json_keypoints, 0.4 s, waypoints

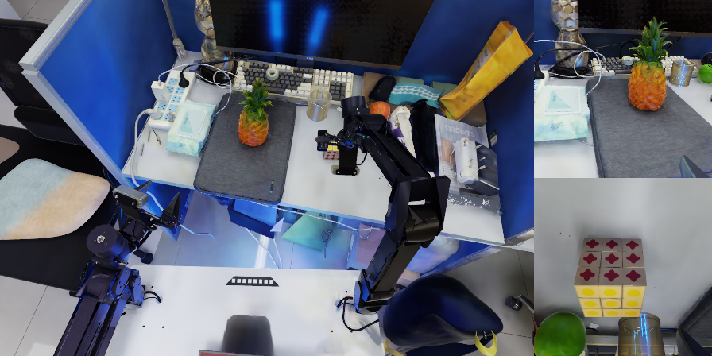R 439 -257 109, 43 0 -90, 0 100 1, 86. L 233 224 183, 92 -38 -4, -38 -92 9, 88. Camera -104 -40 893, 47 0 -88, 3 -100 1
{"right": {"points": [388.1, -257.8, 217.9, 439.2, -310.4, 109.0, 439.6, -204.2, 109.7]}, "left": {"points": [121.7, 270.2, 187.2, 212.2, 174.7, 188.0, 252.8, 274.1, 178.1]}}

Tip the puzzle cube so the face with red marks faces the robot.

{"right": {"points": [386.3, -257.6, 220.5, 436.2, -311.5, 111.3, 437.0, -203.7, 111.8]}, "left": {"points": [121.7, 270.2, 187.3, 212.2, 174.7, 188.0, 252.8, 274.1, 178.2]}}
